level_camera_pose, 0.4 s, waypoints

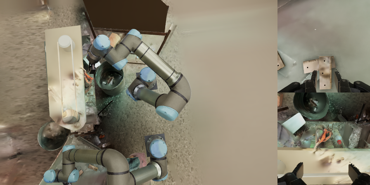R -314 1169 368, -45 89 -10, 14 -4 -99, 88. L -489 1541 -367, 16 97 -20, -81 1 -59, 37. Camera 2060, 0 99 16, 100 0 0
R422792342455589490514496401088 L378885158516597480419501441037

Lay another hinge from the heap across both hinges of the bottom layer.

L379890157516597480419501441037
